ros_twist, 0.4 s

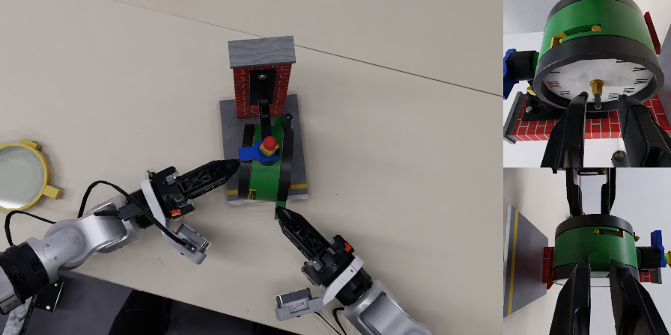R 244 -51 97, 59 81 2, -1 -2 100, 14. L 292 25 95, 59 -81 1, 8 4 -100, 23. Camera 142 -30 848, 20 4 -98, 18 -98 0

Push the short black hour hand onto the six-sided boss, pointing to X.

right_twist: {linear: {x: 0.000, y: 0.000, z: 0.000}, angular: {x: 0.00, y: 0.00, z: 0.00}}
right_gripper: {position: 0.000}
left_twist: {linear: {x: -0.031, y: 0.091, z: 0.013}, angular: {x: 1.10, y: 0.33, z: -0.30}}
left_gripper: {position: 0.024}
